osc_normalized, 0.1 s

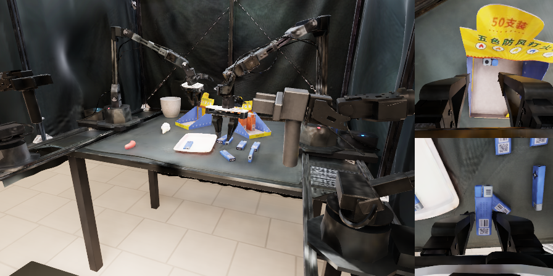R -174 -145 73, -4 5 -100, -13 -99 -4, 24. L 240 139 105, 28 -16 -95, -46 -89 1, 40. Camera -979 -378 350, 89 33 -32, 35 -94 0

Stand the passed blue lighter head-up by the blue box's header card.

[0.050, 0.064, 0.044, 0.090, 0.017, 0.054, 1.00, -0.056, -0.009, 0.070, -0.033, -0.016, -0.044, -0.56]
